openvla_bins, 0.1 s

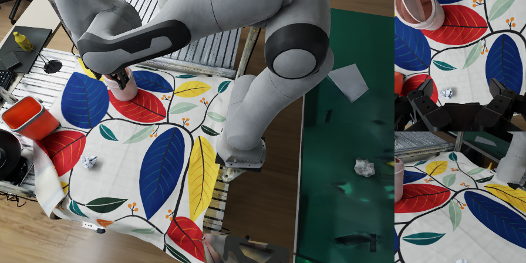R -294 -169 765, -9 41 91, 91 40 -9, 85. Camera 998, 0 -42 -91

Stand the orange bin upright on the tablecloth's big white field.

101 125 133 132 127 136 255
